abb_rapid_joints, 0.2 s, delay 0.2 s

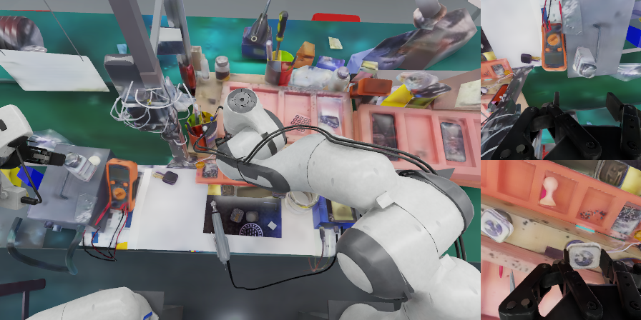R joints 37 28 0 -108 -6 143 22, 533 53 119, 13 4 -99, -32 95 0, 44. L joints 21 -45 4 -149 -9 119 37, 355 487 384, 31 -5 -95, 16 99 1, 67. Camera 74 35 1075, 39 0 -92, 4 -100 2
T_ROB_R: MoveAbsJ [37.1,28.1,0.2,-108.0,-5.8,143.1,21.9], vmax, fine, tool0;
T_ROB_R: g_MoveTo 44.2;
T_ROB_L: MoveAbsJ [21.5,-45.2,4.2,-149.5,-8.9,118.8,36.7], vmax, fine, tool0;
T_ROB_L: g_MoveTo 66.9;

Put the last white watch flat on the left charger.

T_ROB_R: MoveAbsJ [36.4,32.9,0.1,-103.3,-4.9,141.6,22.4], vmax, fine, tool0;
T_ROB_R: g_MoveTo 3.6;
T_ROB_L: g_MoveTo 67.6;
